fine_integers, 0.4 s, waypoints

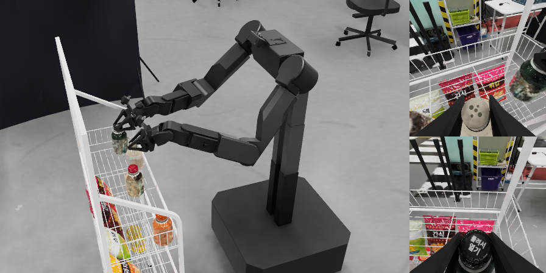R 809 -28 153, 91 4 -41, 5 -100 1, 38. L 782 112 146, 84 -33 -42, -37 -93 -1, 31. Base. Camera 1027 1628 1218, -28 -78 -56, -94 34 0
80934,-2811,15263,-26169,-706,-17011,3801,78238,11245,14585,24461,-4782,15689,3120,0,0,0

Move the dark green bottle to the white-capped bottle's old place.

80836,-2853,14390,-26067,-447,-16849,952,78136,11159,13958,24385,-4760,15796,947,-1,0,0
